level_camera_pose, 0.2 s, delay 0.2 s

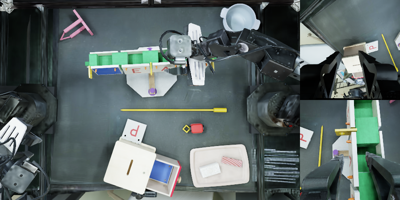R 40 601 127, -70 71 -4, -6 0 100, 32. L -316 568 -102, 21 97 -15, 55 1 84, 32. Camera 862, -1 100 4, 100 1 0
R510650282430571496494500600032 L421642225521597485555501584032

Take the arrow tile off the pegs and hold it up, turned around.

R524640283430571494494503600032
